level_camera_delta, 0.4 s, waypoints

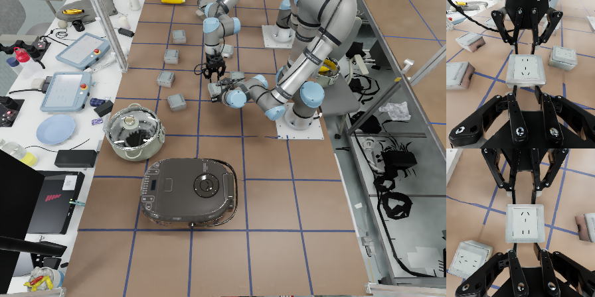R -2 957 965, 8 97 -24, -96 1 -29, 43. L 33 963 858, -21 71 67, 95 0 30, 44. Camera 1033, 4 87 48, 100 -5 0

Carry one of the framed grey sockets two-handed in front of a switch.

R488492496499500500501 L486492498501500500499
